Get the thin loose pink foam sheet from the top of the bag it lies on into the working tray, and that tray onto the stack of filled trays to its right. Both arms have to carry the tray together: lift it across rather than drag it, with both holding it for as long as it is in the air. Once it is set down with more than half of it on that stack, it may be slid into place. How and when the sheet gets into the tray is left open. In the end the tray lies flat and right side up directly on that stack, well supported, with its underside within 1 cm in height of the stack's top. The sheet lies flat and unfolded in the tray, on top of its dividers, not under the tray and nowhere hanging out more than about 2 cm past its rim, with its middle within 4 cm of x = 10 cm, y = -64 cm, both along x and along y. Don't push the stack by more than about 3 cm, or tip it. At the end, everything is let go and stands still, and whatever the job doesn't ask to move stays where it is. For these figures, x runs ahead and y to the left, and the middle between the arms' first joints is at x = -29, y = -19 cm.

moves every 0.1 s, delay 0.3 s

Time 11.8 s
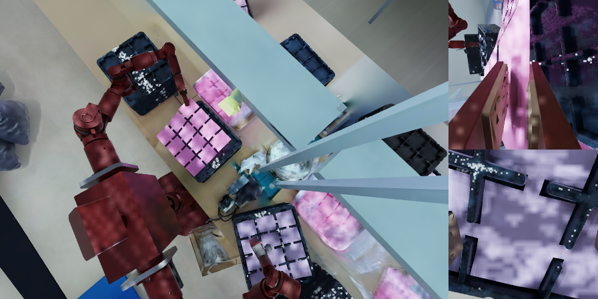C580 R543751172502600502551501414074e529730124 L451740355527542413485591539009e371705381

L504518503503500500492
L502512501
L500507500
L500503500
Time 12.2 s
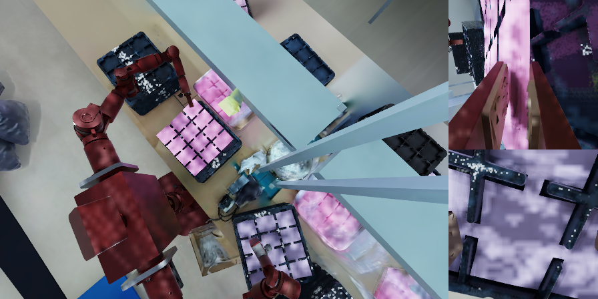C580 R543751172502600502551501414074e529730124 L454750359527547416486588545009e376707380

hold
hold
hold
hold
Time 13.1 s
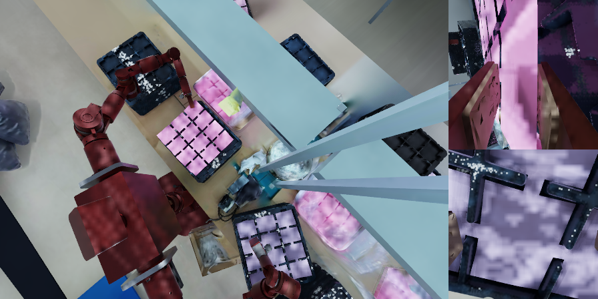C580 R543751172502600502551501414074e529730124 L455753359527548416486588545022e377708379

hold
R497500506502499500495 L499501504
R494499512503499500495 L498502508502500501500
R489498523506498501493 L495503515505500502500
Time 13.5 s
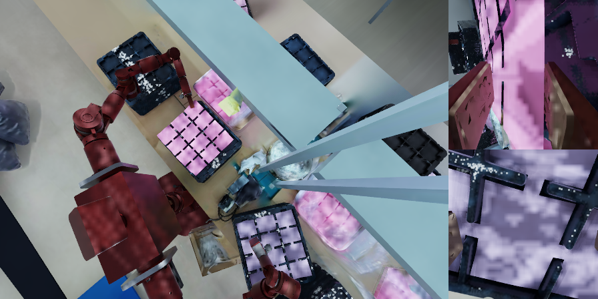C580 R543751172502600502551501414074e529731124 L455753359527548416486588545026e377708379

R484498532509497501494e500502511 L493504521507500502500
R479497542511496501493e499503515 L494501523507499503500
R476497549512495500495 L496498522506497504500
R474498552511495500493 L502493514501491508500
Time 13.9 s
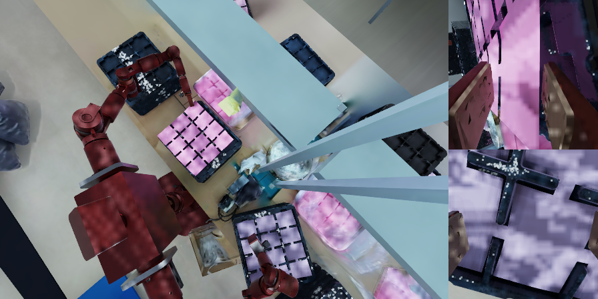C580 R540751179501600509553507415066e528732128 L453755363526552419485586550026e378707380

R474498552510496500494 L508489506497485511500
R475499553509496499493 L513489499493480513500
R475500553509497498495 L515491496490477515500
R475500552507498497493 L515494495489477516500
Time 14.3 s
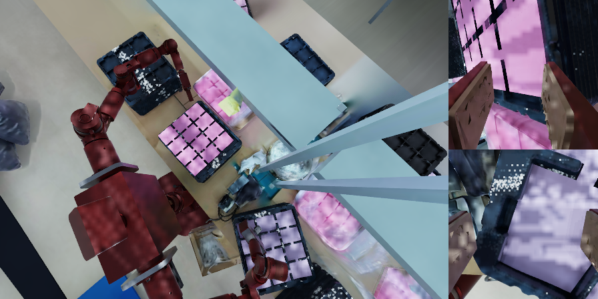C580 R530750200500597525558520421057e526734137 L453754370527559424471581551026e377703381

R475501552506497497494 L514495495488477516500
R475502553505497497495 L513497495488478516500
R476503552503498496500 L512500496487479517500
R476504552502499495500 L512502497487479517500
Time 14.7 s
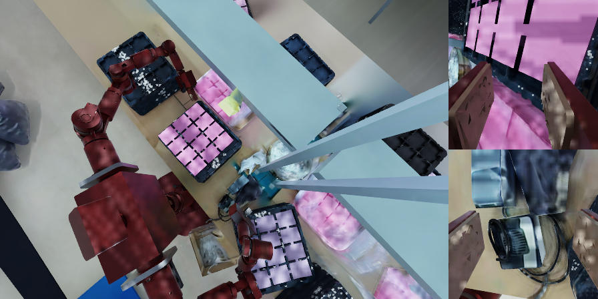C580 R520750222502593536562527426048e522737152 L459750369539556427439575524026e372703382

R476504552501499495500 L512503496487479517500
R476505552500499494500 L511504496487479518500
R477506553499499493500e472493545 L510505497487480519500
R477506552497499493500e468490546 L510507498488480518500
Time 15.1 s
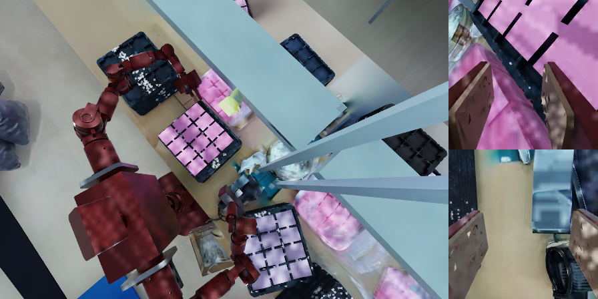C580 R510752244507591540565526429045e516736168 L465750367549554431419558488026e368703382

R477507551496500493500 L511508498488480518500
R481506545496500493500 L510508498488481518500
R483505538496500494500 L509507498489483517500
R488504526497500496500 L506505498492488512500
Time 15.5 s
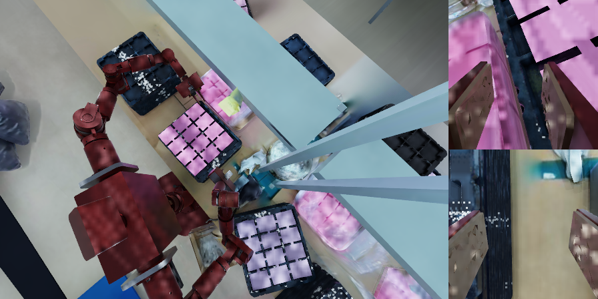C580 R501755266516592537567517428045e506732185 L469752366554556437416528453026e366702382

R492502517498500497500 L505504499495492507500
R496501508e488499507 L502502500498496503500
R498500503e492503502 Le500495502
Le500495502
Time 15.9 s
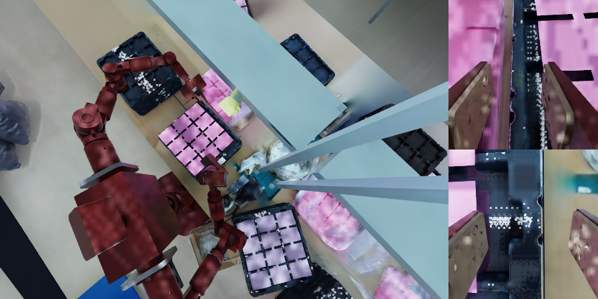C580 R495757280523592532568508428045e498725198 L473755365556558441426502433026e366701382

hold
hold
hold
R500503500 L501504500
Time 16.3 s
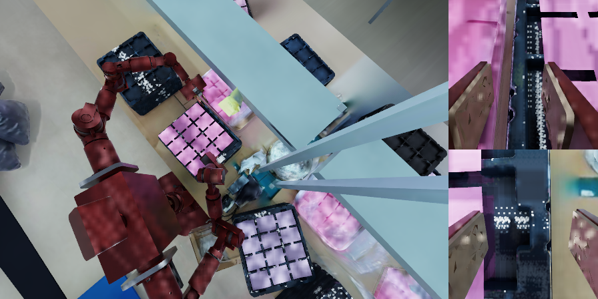C580 R495757282524592531568507427045e496725199 L473755365556559442427501431026e366700382

R501507500 L501508500
R501512500 L501513500
R501515500 L501516500500501501500
R501514500 L501514499
R501511499e494509495 L501511499
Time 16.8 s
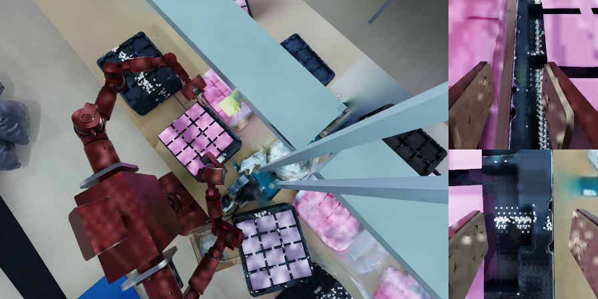C580 R495759282524592532568507427045e495726199 L473757365556559442428501431026e367701382

R500508499e494508496 L500508500
R499505500 L500505500
R500502500500500501460 L499502499500500500474
R500501500500500501460 L499501499500500500474
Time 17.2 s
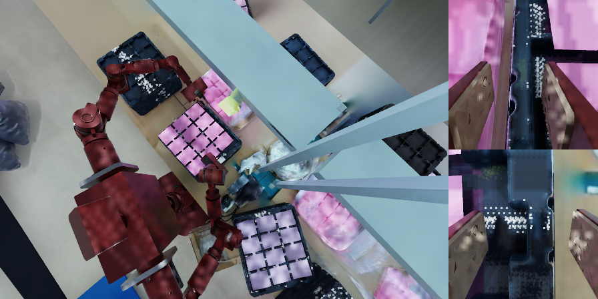C580 R495764282524592531568507427045e494729197 L474762365555560442427501432026e369703382

R500501500501500500474 L499500499500500500489
R500500500501500500474 L499500499499500500489
R500500501500500500474 L500500500499500500489
hold
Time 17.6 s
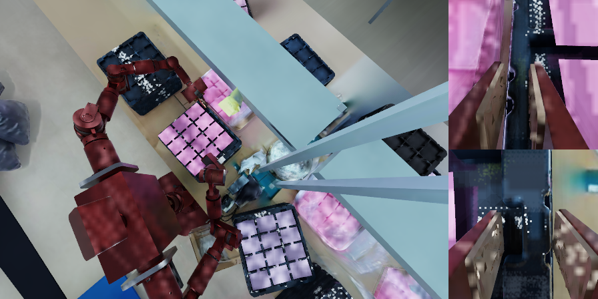C580 R495765282524592531568507427026e494730197 L473763365555560442427501432011e369703381

hold
hold
hold
R500496500 L500496500
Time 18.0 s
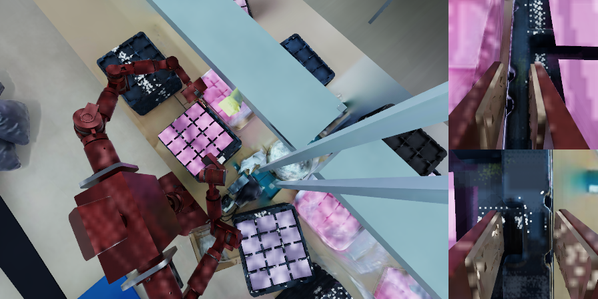C580 R495765282523592532569508428026e494729197 L473763365555559441427500432012e368703381

R500492500 L500492500
R500484500 L500484500
R500477500 L500477500
R504474494 L503474494
R507475488 L506474488
R513482477 L512481477
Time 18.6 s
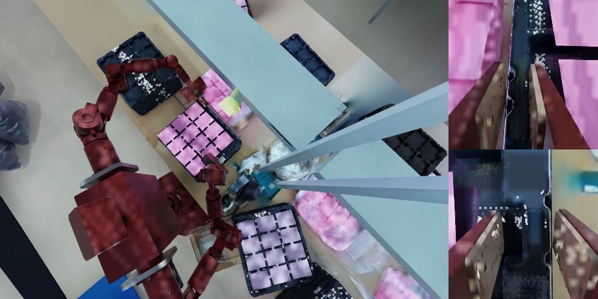C580 R495761281523592531568507427026e494728197 L473759365555560441427500432012e368702382

R518488468 L517488467
R523495458e515518474 L522494457
R525499451e515521468 L524498452
R524501449 L525500449
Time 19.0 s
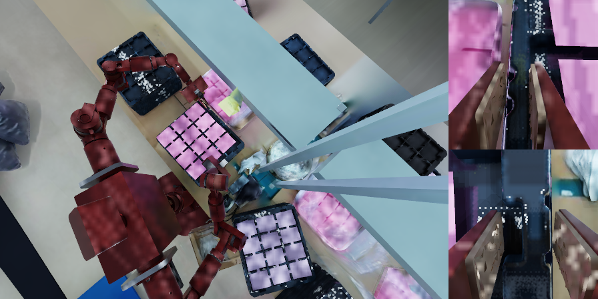C580 R499751274523592531569507428026e499727196 L477750358555559441427500431012e368699383

R524501448 L526500449
R523501448500502500490 L526499449
R523501448 L526499449501502500490
R523501447 L526499448e539493496
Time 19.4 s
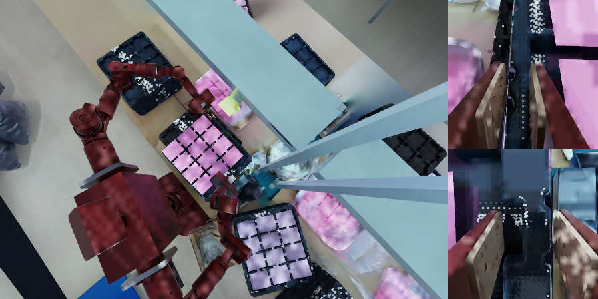C580 R509751254523592531569507428026e506734183 L487749337555559441427500431012e375699383

R524501447500502500490 L526499448
R524501448 L527498449500502499490
R524501448 L527499449
R524500448501502500490 L527499448
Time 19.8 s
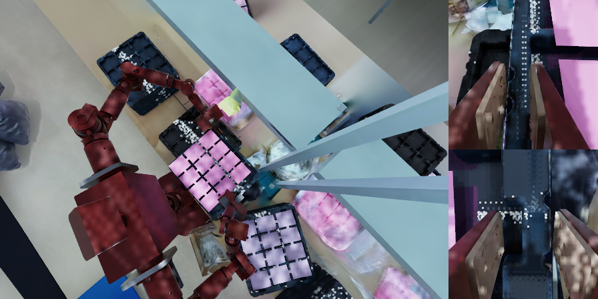C580 R518751232524592531567507427026e513739166 L497749316554560441426500432012e390699380

R524501447 L527499448500502500490
R525501448 L528499449
R526500449500502500490 L528499449e548484472
R527500450 L529499449e547482469
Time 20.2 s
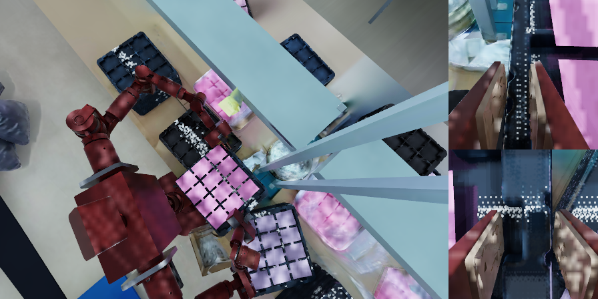C580 R528751210524592531566508425026e517742147 L509749294554559440425501434012e408696374

R528501450e500490439 L530498450
R529501451e497487439 L530499451
R530500452 L530499451
R533500454 L530499452
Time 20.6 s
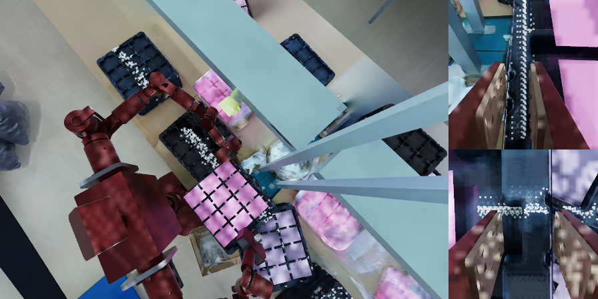C580 R539751188525592531565508425026e517741124 L521749273553559440424501434012e427691362

R535500455 L531499453
R538501459499499500490 L533500457500499500490
R541501463499498500490 L534500459499498500490e523500447
R543501470500497500490 L533501467499497500490e518501449
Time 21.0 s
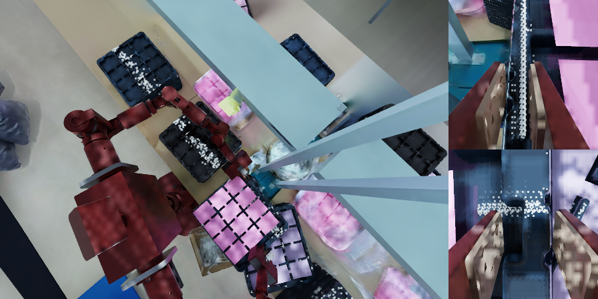C580 R552751169525592531566508425026e514735102 L534749253553560440425501434012e442690344

R544502477500497500490 L531501471499495501490
R536505486500497500490 L525505480500496501490
R527508492 L518508486500497501490
R515509496500499500490 L509510493
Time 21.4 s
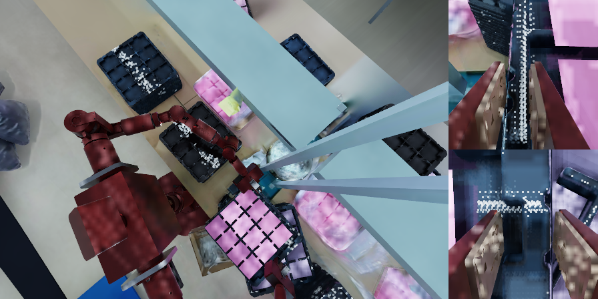C580 R569751155524592532568508427026e513730092 L548749238556559442427502432012e450692323

R506510498 L503510496
R502508499 L501508499
R500506500 L500506499
R500503500 L500503500
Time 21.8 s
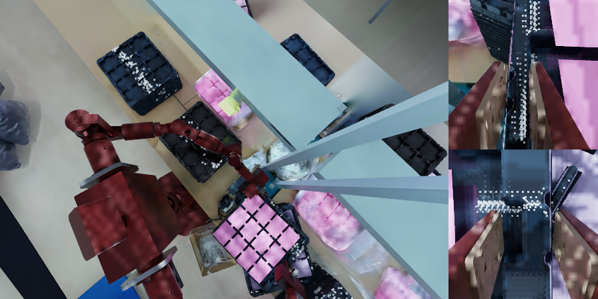C580 R579755151523592532571507430026e515728093 L554753234558560444430502429012e451696311

hold
hold
hold
L500501500
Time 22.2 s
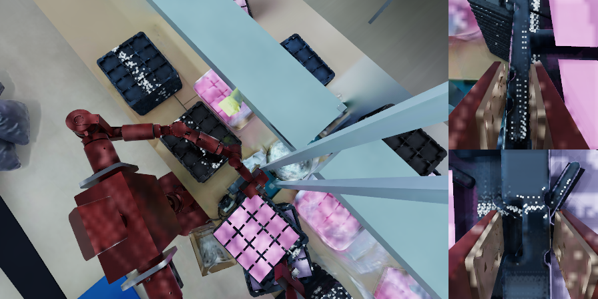C580 R580757151523592533571507430026e514729093 L554755234557560444430501429012e451698309

R500502500 L500502500
R500503500 L500502500
hold
R500500500
hold
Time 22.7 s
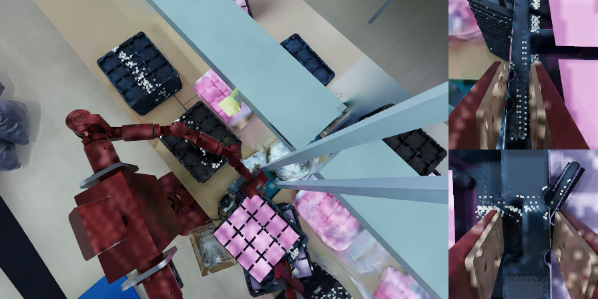C580 R580757151523592533571507430026e514729093 L554755234557560444430501429012e451698309

R500500499
R499499498
R499498499
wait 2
R500501500
R500502500 L500501500
R500502501
R500502501 L500502500
R500502500 L500502500
R500500500 L500500500
L500500500
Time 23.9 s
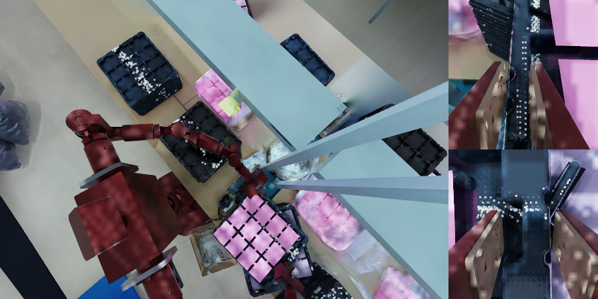C580 R580757151523592533571507430026e514729092 L554756234557560444430501429011e451698309

R500500499
hold
R500500500500500500507 L500500500500500500516
R500500500499500499500 L500500500500500500516
L499496501500500500507
R500501500500500500507 L499492502
R500500497500501500500 L493484505500500500507
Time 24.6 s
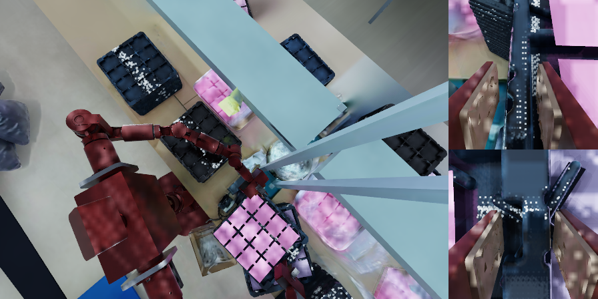C580 R580757151523592533571507430027e514729092 L554756234557560444430501429023e451698309

R500500494500503499500 L488478509500500500507
R499500489500507500500 L480475516501500499509
R498500484499509500500 L473474519501500499507
R498500483499509500500 L472475521501500499506
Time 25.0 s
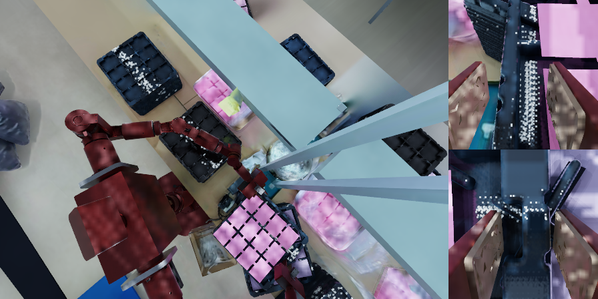C580 R579757151524591533570507429027e513729092 L552751234557559443430499429033e451693315

R498501482499510500500 L473477520
R498501482500510500500 L480483515
R497500483500510499500 L487488511e495472510
R496500483499510500500 L494495505e498481503
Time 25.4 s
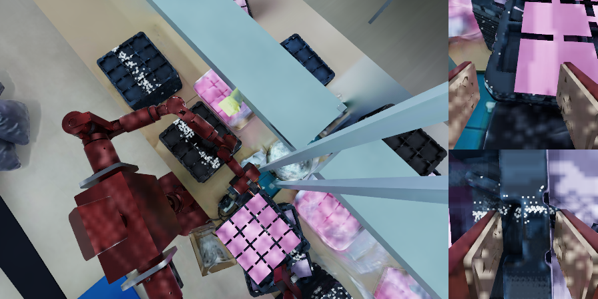C580 R579757145527592529560507421027e510729088 L540741240557559443430499429043e450678330

R496501484499510500500 L500498502
R496500485500510499500
R496501484500510500500
R496501485499510500500
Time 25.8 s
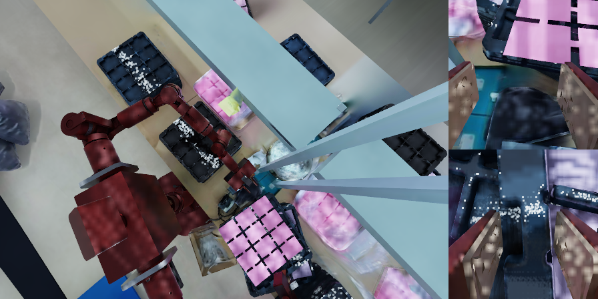C580 R577757138531592525548507413028e506727083 L536737244557559443429501429044e448667335

R495500486499510500500
R495500487499510500500
R495500487500510500500
R496500491500507500500
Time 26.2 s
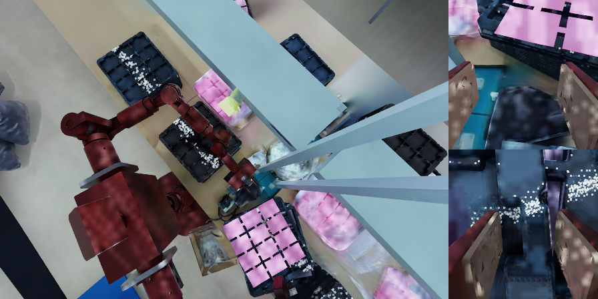C580 R576757131535592520534507406028e502726079 L536737244557559444429501429044e448667335

R497501494499505500507
R499500497
hold
hold
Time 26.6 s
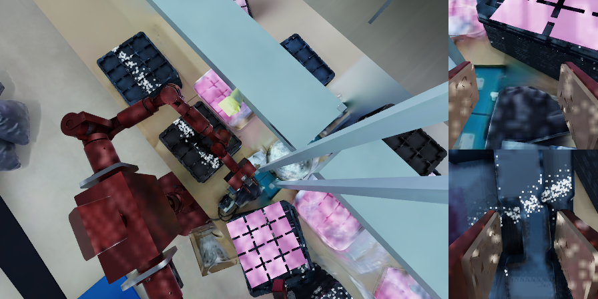C580 R574757127537592516523507403028e499726077 L536737244557559444429501429044e448667335

hold
R500500500500500500514
R500500500500500500511
hold
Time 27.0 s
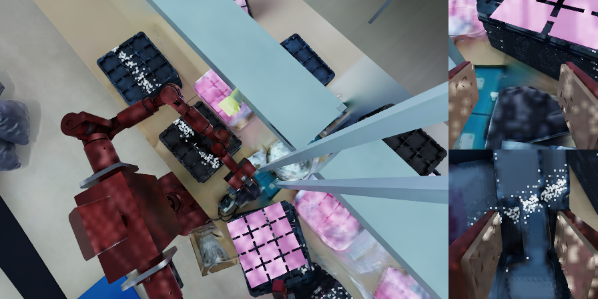C580 R574757127537592515521507403028e499726077 L536737244557559444429501429044e448667335

hold
hold
hold
hold
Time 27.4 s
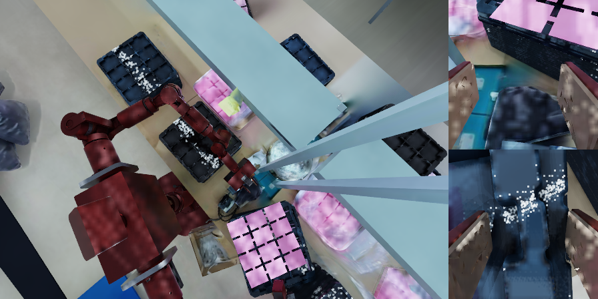C580 R574757126537592515521507402040e499726077 L536737244557559444429501429044e448667335

R500496500
R500493500
R500484501
R500476502
R499468506500500499510
R498463510500500499510
R498461511500500500505
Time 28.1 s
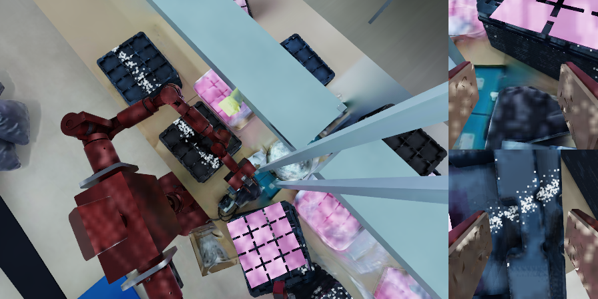C580 R573753126536592514521507402040e502724078 L536737244557559444429501429044e448667335

R499461511
R500471509
R500481506
R499491503
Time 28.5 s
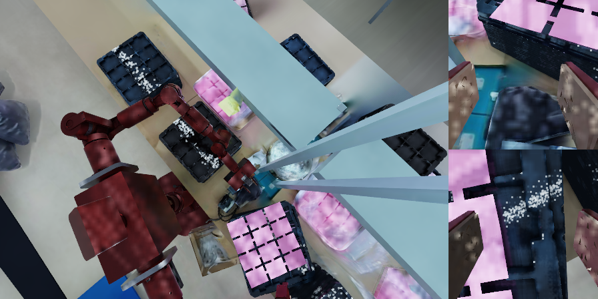C580 R572738130536592514520507402051e512721082 L536737244557559444429501429044e448667335

R500497501
hold
hold
hold
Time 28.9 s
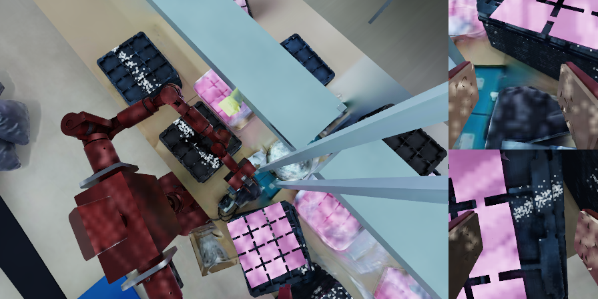C580 R572731132537592514521507402051e518719086 L536737244557559444429501429044e448667335

hold
hold
hold
hold
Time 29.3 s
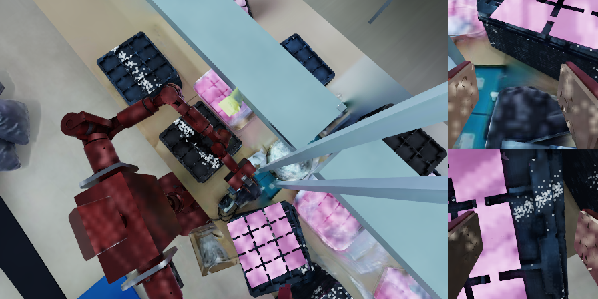C580 R572731132537592514521507402051e518719086 L536737244557559444429501429044e448667335

hold
hold
hold
hold
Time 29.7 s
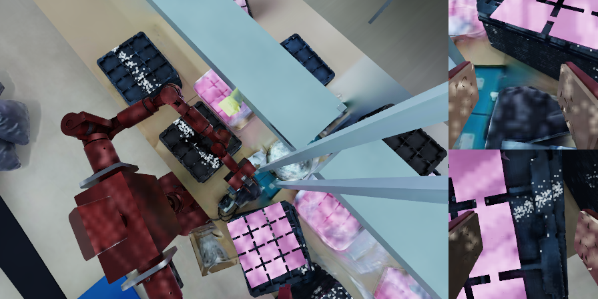C580 R572731132537592514521507402051e518719086 L536737244557559444429501429044e448667335

hold
hold
hold
hold
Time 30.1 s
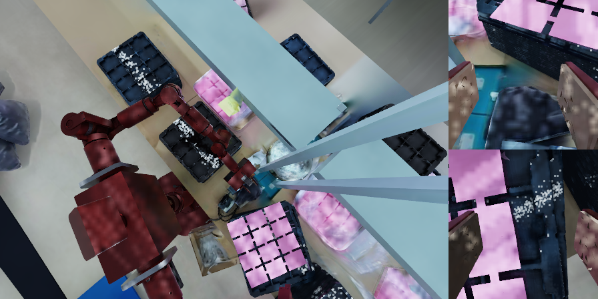C580 R572731132537592514521507402051e518719086 L536737244557559444429501429044e448667335

done
